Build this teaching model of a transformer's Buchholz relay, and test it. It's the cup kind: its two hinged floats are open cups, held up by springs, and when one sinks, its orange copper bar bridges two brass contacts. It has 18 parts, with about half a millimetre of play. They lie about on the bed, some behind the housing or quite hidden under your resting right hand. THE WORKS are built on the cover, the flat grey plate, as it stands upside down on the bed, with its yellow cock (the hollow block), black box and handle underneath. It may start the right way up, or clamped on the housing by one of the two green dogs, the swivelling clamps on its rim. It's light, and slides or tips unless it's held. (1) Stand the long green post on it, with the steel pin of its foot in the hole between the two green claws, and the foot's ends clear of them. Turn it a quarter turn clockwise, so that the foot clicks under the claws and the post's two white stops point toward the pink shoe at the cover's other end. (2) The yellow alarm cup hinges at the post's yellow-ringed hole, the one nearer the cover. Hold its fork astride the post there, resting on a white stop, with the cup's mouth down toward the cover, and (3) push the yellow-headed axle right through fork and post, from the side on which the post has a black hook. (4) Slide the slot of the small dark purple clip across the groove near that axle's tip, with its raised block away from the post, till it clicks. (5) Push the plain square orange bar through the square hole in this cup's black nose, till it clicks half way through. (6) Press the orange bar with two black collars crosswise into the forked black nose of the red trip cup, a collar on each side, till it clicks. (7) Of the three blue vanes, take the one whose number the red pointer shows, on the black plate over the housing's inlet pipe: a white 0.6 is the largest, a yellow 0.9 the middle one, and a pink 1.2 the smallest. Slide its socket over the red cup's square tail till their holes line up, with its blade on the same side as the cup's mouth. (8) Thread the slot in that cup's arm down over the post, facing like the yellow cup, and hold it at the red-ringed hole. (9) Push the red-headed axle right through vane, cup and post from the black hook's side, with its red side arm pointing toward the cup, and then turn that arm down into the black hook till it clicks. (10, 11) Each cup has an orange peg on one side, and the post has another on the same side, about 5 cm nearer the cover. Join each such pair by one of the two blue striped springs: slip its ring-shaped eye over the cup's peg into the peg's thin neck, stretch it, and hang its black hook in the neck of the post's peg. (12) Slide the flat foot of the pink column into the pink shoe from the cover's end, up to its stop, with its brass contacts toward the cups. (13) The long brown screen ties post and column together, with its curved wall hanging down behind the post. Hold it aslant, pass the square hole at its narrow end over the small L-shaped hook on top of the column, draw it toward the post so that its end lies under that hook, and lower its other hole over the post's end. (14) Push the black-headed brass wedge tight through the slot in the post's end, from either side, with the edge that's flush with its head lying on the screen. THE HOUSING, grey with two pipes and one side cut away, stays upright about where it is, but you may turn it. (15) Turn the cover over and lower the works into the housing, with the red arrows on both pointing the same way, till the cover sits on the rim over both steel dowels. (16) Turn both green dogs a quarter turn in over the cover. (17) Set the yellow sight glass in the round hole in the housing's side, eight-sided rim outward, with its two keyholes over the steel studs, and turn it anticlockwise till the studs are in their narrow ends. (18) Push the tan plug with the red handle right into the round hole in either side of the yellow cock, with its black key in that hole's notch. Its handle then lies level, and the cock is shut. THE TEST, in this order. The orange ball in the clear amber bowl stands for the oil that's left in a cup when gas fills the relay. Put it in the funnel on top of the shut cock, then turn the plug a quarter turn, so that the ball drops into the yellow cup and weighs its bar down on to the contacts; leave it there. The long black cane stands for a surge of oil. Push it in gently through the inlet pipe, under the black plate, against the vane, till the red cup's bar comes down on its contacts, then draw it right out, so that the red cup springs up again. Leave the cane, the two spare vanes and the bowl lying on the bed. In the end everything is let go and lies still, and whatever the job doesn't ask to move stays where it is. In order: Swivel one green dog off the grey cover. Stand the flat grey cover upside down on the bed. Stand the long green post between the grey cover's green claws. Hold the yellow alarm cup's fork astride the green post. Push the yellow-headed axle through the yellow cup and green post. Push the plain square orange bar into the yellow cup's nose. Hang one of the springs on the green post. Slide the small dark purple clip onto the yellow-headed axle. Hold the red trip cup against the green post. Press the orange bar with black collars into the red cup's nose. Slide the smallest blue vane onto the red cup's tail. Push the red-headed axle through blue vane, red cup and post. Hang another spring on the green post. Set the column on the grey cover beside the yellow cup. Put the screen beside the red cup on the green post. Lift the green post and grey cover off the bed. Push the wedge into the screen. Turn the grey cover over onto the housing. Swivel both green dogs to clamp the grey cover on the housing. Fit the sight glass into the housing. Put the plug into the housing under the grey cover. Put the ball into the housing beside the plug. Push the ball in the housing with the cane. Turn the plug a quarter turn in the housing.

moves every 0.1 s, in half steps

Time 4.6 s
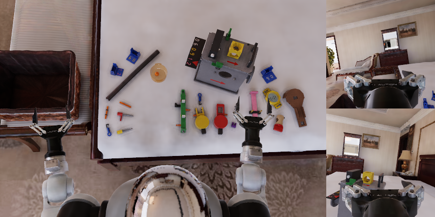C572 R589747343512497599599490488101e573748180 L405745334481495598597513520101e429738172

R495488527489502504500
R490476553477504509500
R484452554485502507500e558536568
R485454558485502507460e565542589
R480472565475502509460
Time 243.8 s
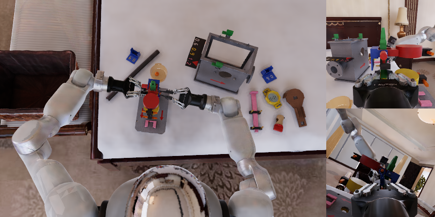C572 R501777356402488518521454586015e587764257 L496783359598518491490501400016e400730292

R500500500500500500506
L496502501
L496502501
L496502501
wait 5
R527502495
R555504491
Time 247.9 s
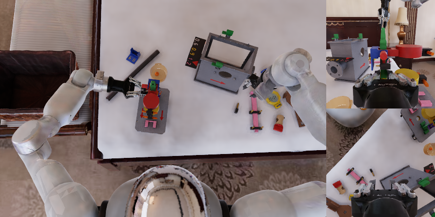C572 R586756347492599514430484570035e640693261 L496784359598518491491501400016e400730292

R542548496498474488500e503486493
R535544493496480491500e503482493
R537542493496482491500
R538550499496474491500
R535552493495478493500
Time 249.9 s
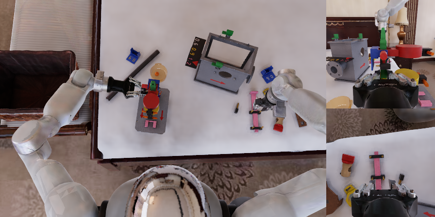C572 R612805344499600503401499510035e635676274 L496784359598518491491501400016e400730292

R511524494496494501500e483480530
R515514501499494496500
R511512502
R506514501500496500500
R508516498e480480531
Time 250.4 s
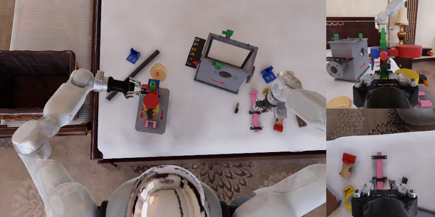C572 R614809344499600503400499506035e633674278 L496784359598518491491501400016e400730292

R508516498498496500500e475472538
R511506502
R509500502
hold
Re493492507
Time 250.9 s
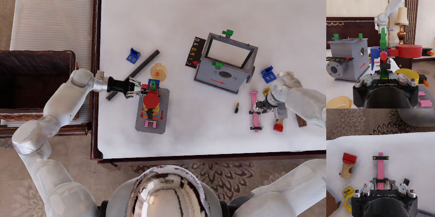C572 R615811343500600502400500504035e630670282 L496784359598518491491501400016e400730292

Re493492507
hold
hold
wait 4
R501522496
R504540491500500498500
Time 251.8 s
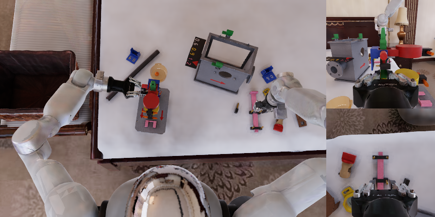C572 R615813343500600502400500504035e628670284 L496784359598518491491501400016e400730292

R506534487
R503528493e479498529
R504528499e476494533
R509526492
R507516493
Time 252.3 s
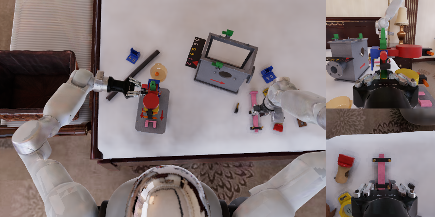C572 R616820342501600502400500504035e625671290 L496784359598518491491501400016e400730292

R503514495
R502516500e482498522
R502518500e479496527
R505514497
R505514497
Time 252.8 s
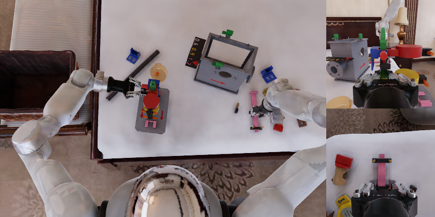C572 R616823342501600502400500504035e622672293 L496784359598518491491501400016e400730292

R504516497
R502510500500502500465
R500504500500502500465e492498510
R502504498500500498476e492496510
R504504497500500498481
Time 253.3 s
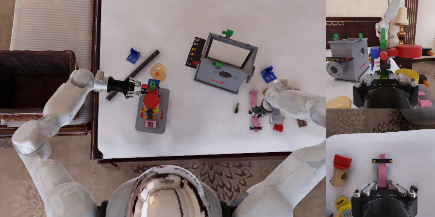C572 R616824342501600502400500505020e621672295 L496784359598518491491501400016e400730292

R504504497500500500481
R504504497500500500481
R504504497
R504504497
R504504497
R504504497
R504504497
R504504497
R504504497
R504504497
R504504497
R504504497
R504504497
R504504497
R504504497
R504474497 L500500500500500500514
R502444498 L500500500500500500511
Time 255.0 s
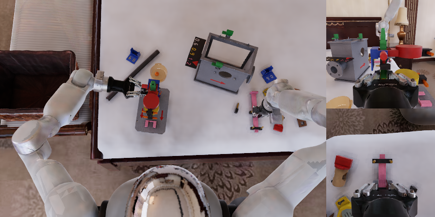C572 R616821341501600501400500505020e621670294 L496783359598518491491501400021e400730292

R500452502 L500500500500500500510
R481458498
R465454487e487452496
R462454491e482452503
R460456494498500498490
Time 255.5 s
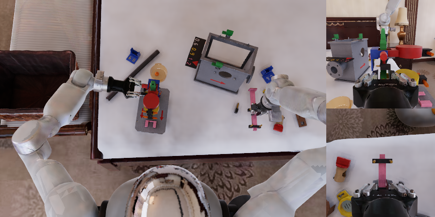C572 R609810340500600501400500506020e620660291 L496783359598518491491501400027e400730292

R451458489
R439454490
R460470494
R460470496e477466507 L482498502
R451462491498500500490e469460508 L464494505
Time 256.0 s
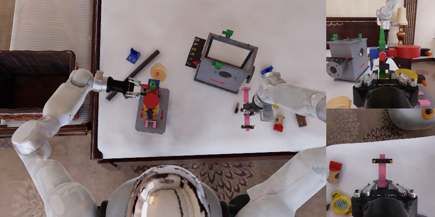C572 R598802338500600500400500507020e617652291 L494783358598518490490501401027e399729292

R441452489 L451492512
R466472492 L469494508
R462472493498500500490 L473492505
R451464491 L466488505502500502500
R437452492 L455486509e481478498
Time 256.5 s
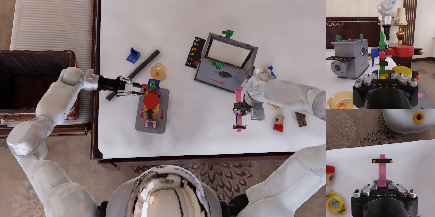C572 R586793335500600498400500508020e611644292 L485781360598519491490501400027e396727290

R460470496e472468503 L471490508
R450460494498500500490e466462503 L469476498508496511500
R430444485 L462452491516494517500
R409430485498498500490 L458428486525492522500
R407430486 L473424479527494523500
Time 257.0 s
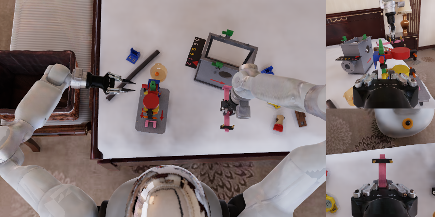C572 R569780332500600496400500510020e602634291 L476772360594533500495513401027e383715282

R409430485498500500490 L489426474531496520500
R409430485 L495432476532496518500
R422440489e469468490 L504446477529498515500
R433450491500498500490e480478490 L507456482526500509500
R437454490 L507464484524500508500
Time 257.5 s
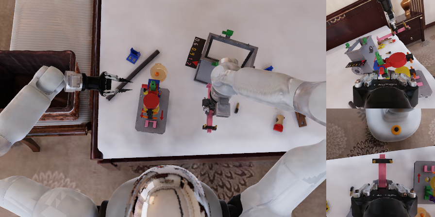C572 R550766328499600494401500511020e593625289 L474759355589544513495538408027e372703269

R463470497 L504478491513500506500
R462470495500498500490 L506478491515500503500
R451464489 L507476493521500504500
R439454492498498500490e483486495 L510470488525502505500
R464470495e500500500 L508482490515502503500
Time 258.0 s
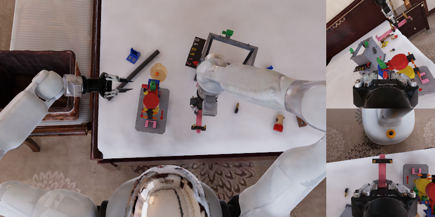C572 R539757326499600493401500512020e587620287 L476754354587545521493553415027e370699263

R461470498 L510484490515502501500
R449464492 L513482491521500502500
R440454494500498500490 L516476487523502502500
R463470499e505506505 L512486487514502499500
R463470497e514512509 L512488489514502499500e497506486
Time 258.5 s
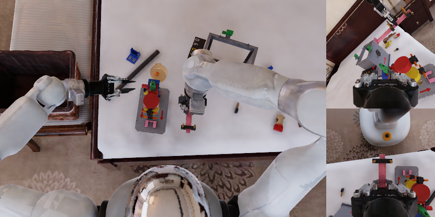C572 R529749324499600492401500512020e584618287 L478750352586542527491566425027e368698259

R447464490498502502490 L516488489520504500500
R435454490 L522480488524506497500
R461470500e500506508 L513490491514504497500
R487488505e519518513 L520490490518504497500
R496498501 L530484488530508496500
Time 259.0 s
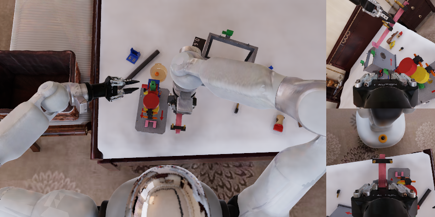C572 R520743322499600491401500512020e584619288 L483746351588535532490580441027e368699257

L543482479535512491500
L544484483535512489500
Re516514509 L549492480530514488500
Re518518511 L551492482530516488500
L554498485528516486500
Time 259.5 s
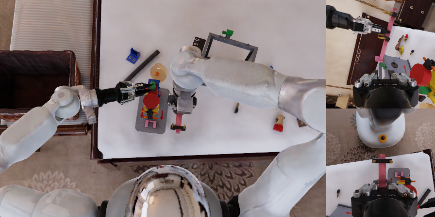C572 R520743322499600491401500512020e586621289 L495742347595517528492595470027e370704260

L551502490522514488500
L542506494516512491500
L532504496513510491500e518538521
L526504499509508492500
Re509510506 L522504498507506495500
